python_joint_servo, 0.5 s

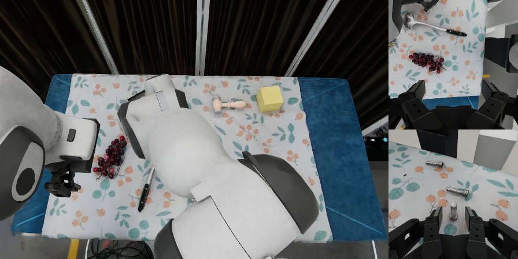R joints 49 46 -20 -96 16 89 130, 374 9 42, -68 -33 -65, -43 90 0, 36. L joints 1 -40 -1 -154 0 113 45, 325 251 308, -3 1 -100, -100 0 3, 85. Camera 192 -3 869, 38 1 -92, 4 -100 1
right.servo_j([0.855, 0.809, -0.341, -1.671, 0.282, 1.562, 2.274])
right.gripper.move(0.036)
left.servo_j([0.009, -0.702, -0.012, -2.692, 0.003, 1.966, 0.786])
left.gripper.move(0.085)

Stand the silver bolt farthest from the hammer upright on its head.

right.servo_j([0.868, 0.614, -0.346, -1.825, 0.238, 1.683, 2.148])
